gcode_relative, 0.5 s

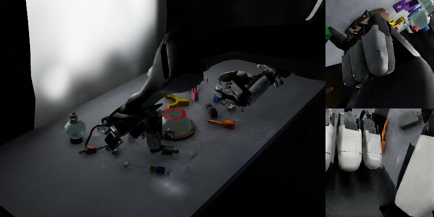R 390 -96 110, 85 9 -51, 31 -87 38, 42, tips 43 107 69, 46 39 75, 27 74 5, 40 74 -9, 51 73 -27. L 395 207 27, -57 -43 -70, 61 -79 -1, 20, tips 36 -96 68, 35 -49 70, 12 -75 5, 24 -76 -10, 38 -77 -26. Camera -248 942 737, 56 -66 -51, -76 -65 0

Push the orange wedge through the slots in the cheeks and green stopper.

T1 G91 G1 X-13.9 Y3.5 Z-7.2 A8.6 B3.4 C1.6 S38.3
T2 G91 G1 X0.0 Y0.0 Z0.0 A0.0 B0.0 C0.0 S0.0
